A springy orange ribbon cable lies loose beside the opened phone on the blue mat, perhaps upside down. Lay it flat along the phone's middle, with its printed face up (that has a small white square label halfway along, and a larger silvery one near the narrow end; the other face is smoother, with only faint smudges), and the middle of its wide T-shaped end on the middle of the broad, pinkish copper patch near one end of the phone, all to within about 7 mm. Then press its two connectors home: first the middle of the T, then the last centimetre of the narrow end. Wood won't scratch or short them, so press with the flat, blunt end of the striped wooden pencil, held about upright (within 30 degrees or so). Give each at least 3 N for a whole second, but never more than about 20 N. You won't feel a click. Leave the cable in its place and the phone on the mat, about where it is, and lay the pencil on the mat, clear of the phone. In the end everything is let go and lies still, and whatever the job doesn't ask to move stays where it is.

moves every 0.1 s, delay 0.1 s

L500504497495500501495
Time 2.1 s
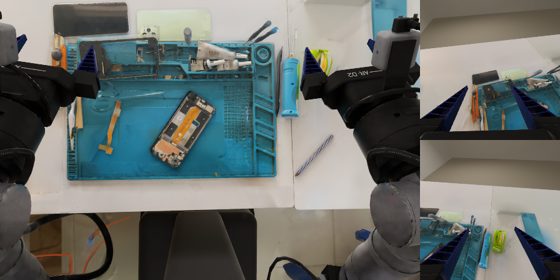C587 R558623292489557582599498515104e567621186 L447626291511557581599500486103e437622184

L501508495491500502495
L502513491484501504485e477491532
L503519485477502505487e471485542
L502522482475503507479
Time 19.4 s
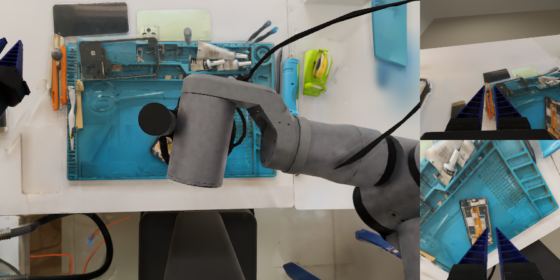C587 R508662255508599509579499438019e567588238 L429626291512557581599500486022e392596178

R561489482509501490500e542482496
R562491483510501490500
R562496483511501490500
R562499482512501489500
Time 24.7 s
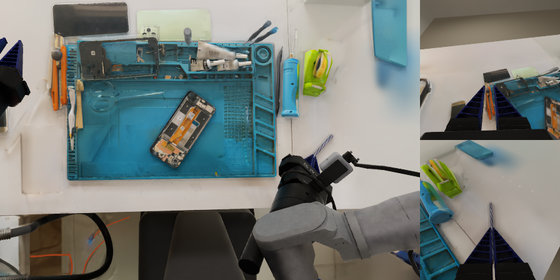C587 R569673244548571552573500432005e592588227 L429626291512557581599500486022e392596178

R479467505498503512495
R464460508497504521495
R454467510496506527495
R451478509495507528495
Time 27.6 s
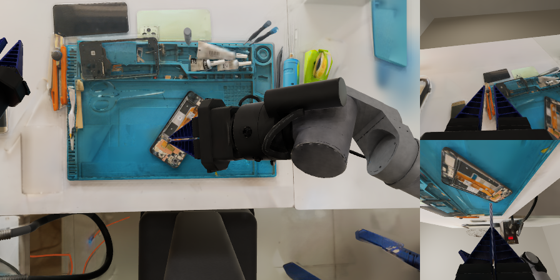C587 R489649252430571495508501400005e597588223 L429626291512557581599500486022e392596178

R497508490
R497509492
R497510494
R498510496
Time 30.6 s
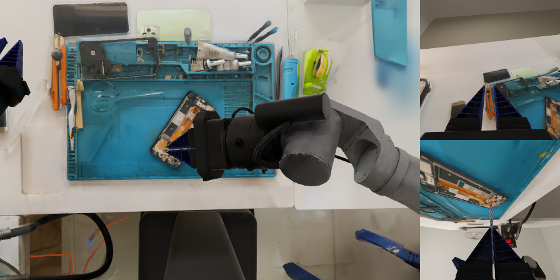C587 R487656247430571494509500400005e596592221 L429626291512557581599500486022e392596178

hold
hold
hold
hold
R500501500
hold
hold
R500500500
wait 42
R500498500
R500496500
R499497502
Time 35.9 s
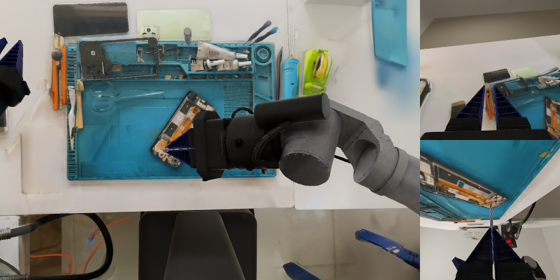C587 R487656247430571494509500400005e596592221 L429626291512557581599500486022e392596178

R498498504
R498499504
R498499503
R498499502
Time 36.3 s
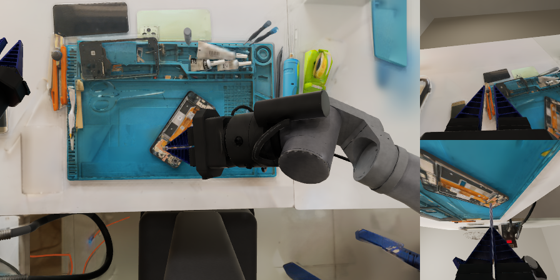C587 R487656248430571494509500400005e595592222 L429626291512557581599500486022e392596178

R499498501
R499498501
R499498501
hold
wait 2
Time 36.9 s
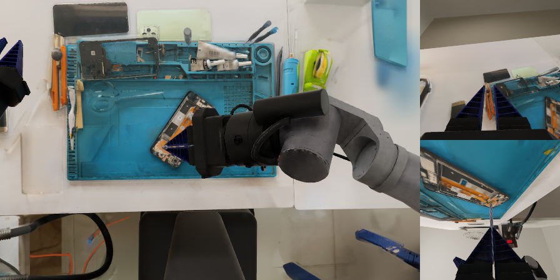C587 R487656249430571494509500400005e595592222 L429626291512557581599500486022e392596178

hold
hold
R500501499
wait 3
R500504500
R500504500
R500504500
R500503500
R501503499
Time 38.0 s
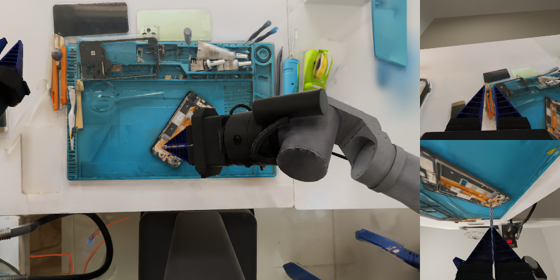C587 R486656249430571494509500400005e595592222 L429626291512557581599500486022e392596178

R502503499
R502503499
R502503499
R502503499
R502503499
R502503499
R502503499
R502503499
R502503499
R502504499
R502503499
R502503499
R502503499
R502503499
R502503499
R502503499
R502503499
R500500500
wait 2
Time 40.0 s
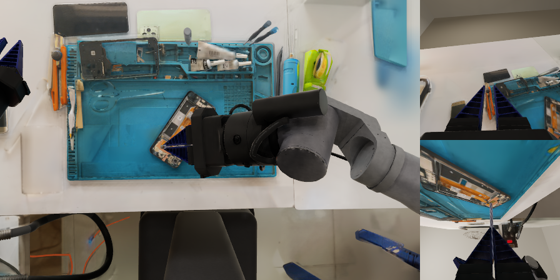C587 R486656249429571494509500400005e595592222 L429626291512557581599500486022e392596178

hold
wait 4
R502496502
R504492505500500501495
R511489514
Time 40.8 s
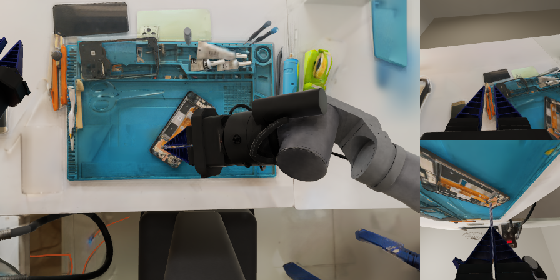C587 R487656249430571493509500400005e595592222 L429626291512557581599500486022e392596178

R516488522
R519492528
R519494528501501502495
R520498528
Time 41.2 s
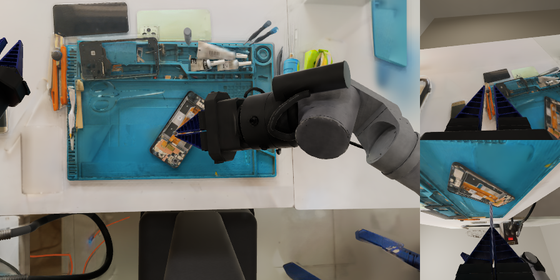C587 R493652256429570493510500400005e596589223 L429626291512557581599500486022e392596178

R521500528
R518503525500501501495
R515505524
R509507516500501502495
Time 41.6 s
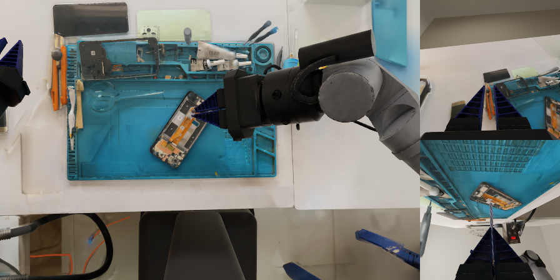C587 R500654266428569493510500400005e595590223 L429626291512557581599500486022e392596178

R504505510e494508498
R501503503
R500499503
R499498502
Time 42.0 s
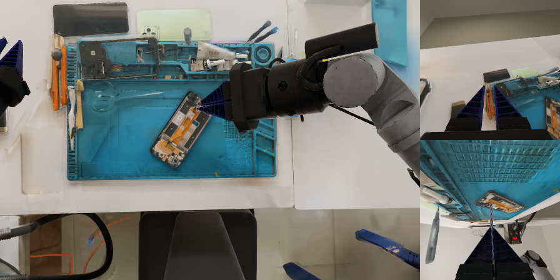C587 R502656269427568493509500400005e593592223 L429626291512557581599500486022e392596178

R499498502
R499498502
R499498502
R499499501
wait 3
R499499500
R498500501
R499502501
R500502501
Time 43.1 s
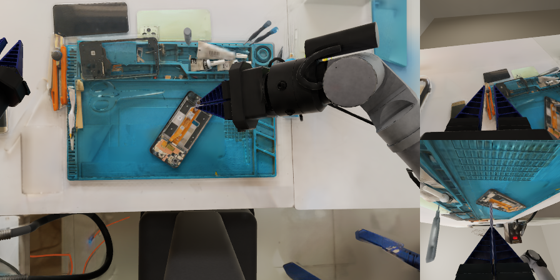C587 R502655269427568494509500400005e593592223 L429626291512557581599500486022e392596178

R501502500
R500502500
R500503500
R501503500
R501503499
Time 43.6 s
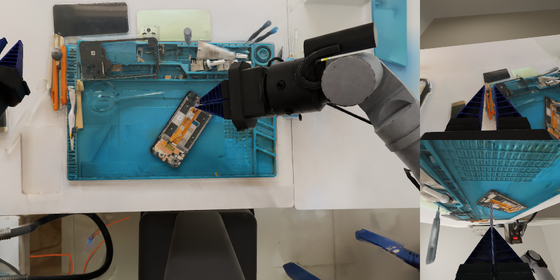C587 R501656270427568494509501400005e593592223 L429626291512557581599500486022e392596178

R501504499
R501504499
R501503499
R501503499
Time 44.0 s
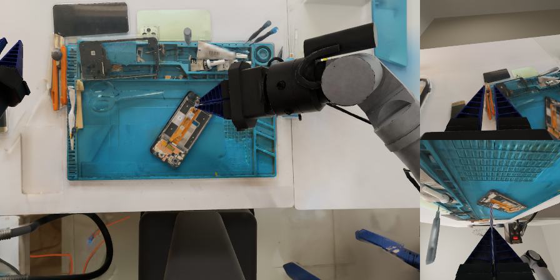C587 R501656270426568494509501400005e592592223 L429626291512557581599500486022e392596178

R501503499
R501503499
R502503499
R502504499
R501504499
R501504499
R502503499
R502503499
R502503499
R502503499
R502503499
R500500500
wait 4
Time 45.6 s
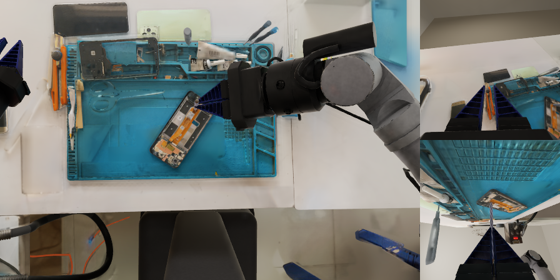C587 R501656270427568494509500400005e593592223 L429626291512557581599500486022e392596178

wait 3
R503494499504499498495
R506488498507498495495
R509487495514494489495
R511491493520491484495
R510495490521489483495
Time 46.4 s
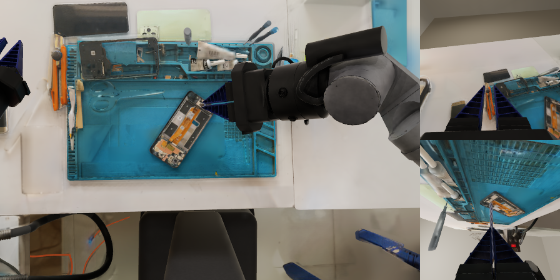C587 R506653269439579504516518403005e598585224 L429626291512557581599500486022e392596178

R510499489519488482495
R510502490518487481495
R510504491518487480495
R510506491517488479495e492502507
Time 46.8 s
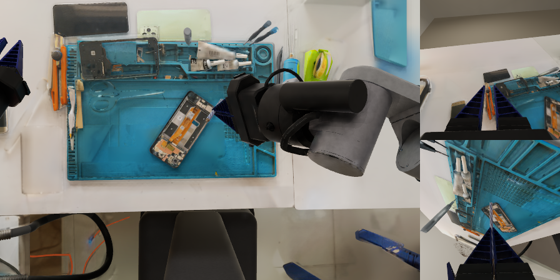C587 R512654267461590520540536416005e600579226 L429626291512557581599500486022e392596178

R509507490516487479495e487507508
R508509491514487479495
R509511492513487477495
R508513493512488476495
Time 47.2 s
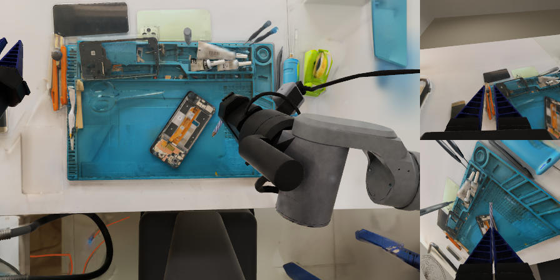C587 R517658265486592537565537434005e593582230 L429626291512557581599500486022e392596178

R507514492512488476495
R507516494511488475495
R507519494509488474495e457519509
R505520497508490476495e456518506
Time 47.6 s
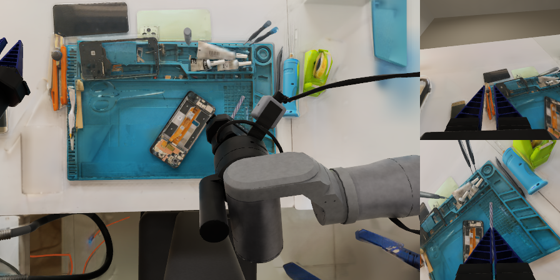C587 R520664263510585552585520452005e578587235 L429626291512557581599500486022e392596178

R505520497507492477495
R503514500504494483495
R502510500502496489495
R502504501502498495495
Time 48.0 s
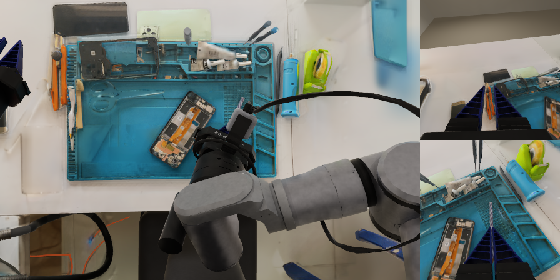C587 R522671262524576560592501461005e565592236 L429626291512557581599500486022e392596178

Re495497503
Re498496503
hold
hold
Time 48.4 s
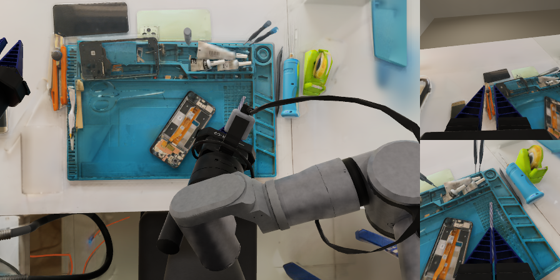C587 R522671262525575561592501461005e563591236 L429626291512557581599500486022e392596178

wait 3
R499503500
R499505500
R500505500499501500495
R501504500e496494504
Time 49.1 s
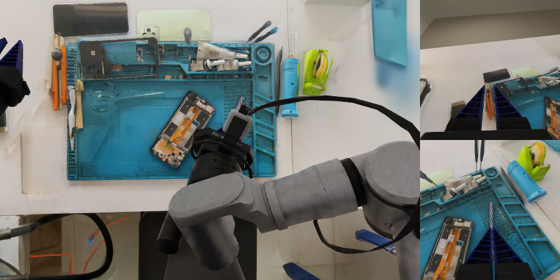C587 R521672262525576561592501461005e563592236 L429626291512557581599500486022e392596178

R501503500e495493505
R501503501
R500500500
R500500500
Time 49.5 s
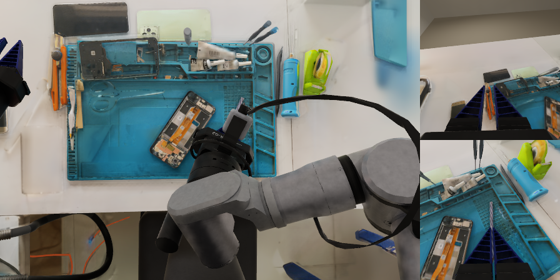C587 R521673262525576560592500461005e561590237 L429626291512557581599500486022e392596178

hold
hold
R501500501500500500518
R501500501500500500518
R501500501500500500514
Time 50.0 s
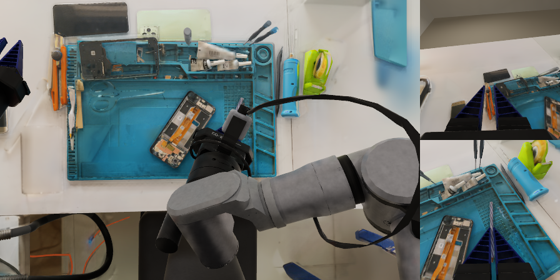C587 R521673262525576560592500461014e561590237 L429626291512557581599500486022e392596178

hold
hold
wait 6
R500492499
R501484498
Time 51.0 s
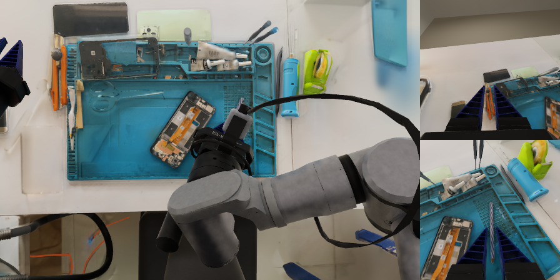C587 R521673262525576560592500461022e562589237 L429626291512557581599500486022e392596178

R503469495
R506460491
R507459489e505474513
R508463488e499465516
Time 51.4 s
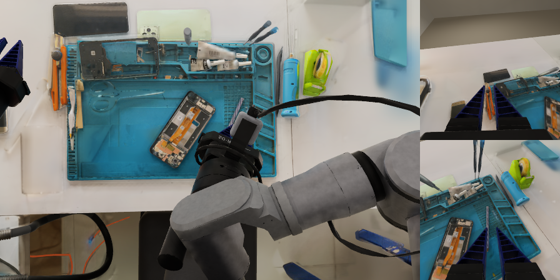C587 R524659258525577559592500460022e564583241 L429626291512557581599500486022e392596178

R506473493
R503483496
R501492498e496488505
R500496501e496492503
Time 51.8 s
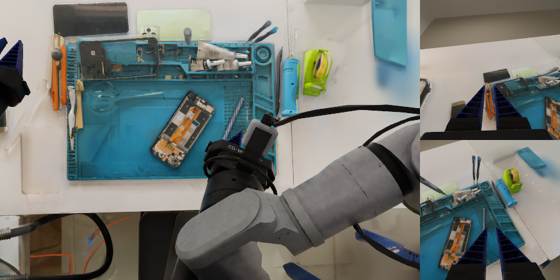C587 R526651256525576560592500461022e564575244 L429626291512557581599500486022e392596178

hold
hold
hold
hold
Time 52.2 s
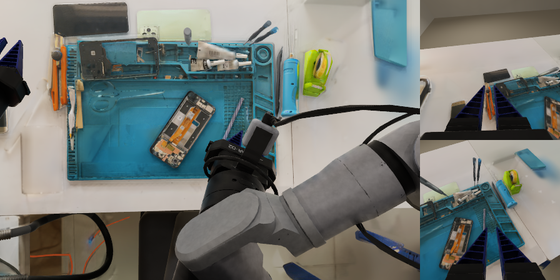C587 R526650256525576560592500461022e563574245 L429626291512557581599500486022e392596178

hold
hold
hold
hold
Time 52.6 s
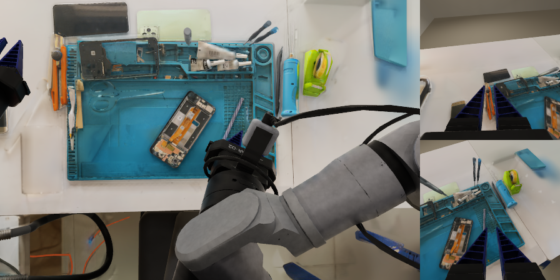C587 R526650256525576560592500461022e563574245 L429626291512557581599500486022e392596178

hold
hold
hold
hold
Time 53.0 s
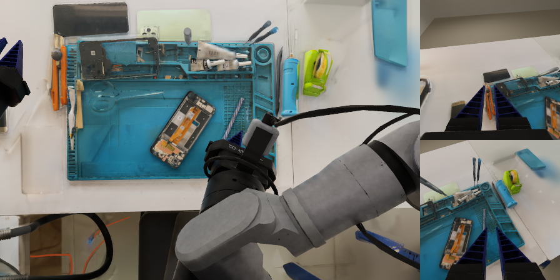C587 R526650256525576560592500461022e563574245 L429626291512557581599500486022e392596178

hold
hold
hold
hold
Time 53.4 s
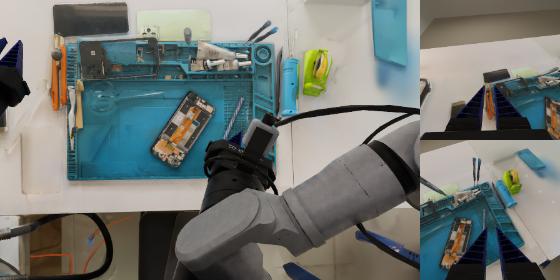C587 R526650256525576560592500461022e563574245 L429626291512557581599500486022e392596178

done
